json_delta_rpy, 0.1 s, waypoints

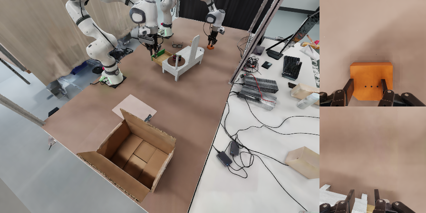R 322 -325 273, 0 0 -100, -100 -2 0, 36. L 612 499 34, -2 1 -100, 80 -60 -2, 47. Camera 853 -1111 864, -31 50 -81, 86 51 -2

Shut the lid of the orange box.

{"right": {"position": {"x": -0.6, "y": -0.4, "z": -0.2}, "rotation": {"roll": 0.0, "pitch": 0.1, "yaw": 0.5}}, "left": {"position": {"x": 3.4, "y": -4.7, "z": -6.1}, "rotation": {"roll": -0.4, "pitch": -1.1, "yaw": 1.1}}}
